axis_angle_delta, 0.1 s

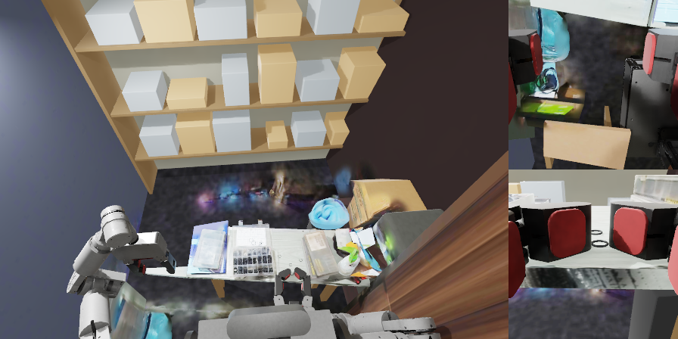R 383 -160 20, 99 -10 -3, -10 -100 -1, 2. L 376 428 144, -1 0 -100, -4 -100 0, 106. Camera -47 22 1266, 65 -3 -76, -7 -100 -2

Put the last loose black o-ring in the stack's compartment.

right position: 0.0 0.0 1.2; rotation: -0.68 -0.68 -0.26 0.1; gripper: 0.0
left position: 0.0 0.0 0.0; rotation: -0.30 0.43 -0.85 0.1
